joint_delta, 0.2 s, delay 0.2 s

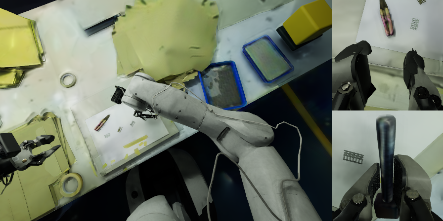R joints -36 -64 28 -81 -41 1 82, 444 -114 90, 10 10 -99, 71 -70 0, 13. L joints 62 -27 -52 -89 49 -53 -6, 411 248 194, 25 -77 -58, -95 -31 0, 31. Camera 275 -160 713, 17 -7 -98, -38 -93 0

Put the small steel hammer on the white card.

R550433416655509375404487 L500500500500500500500501
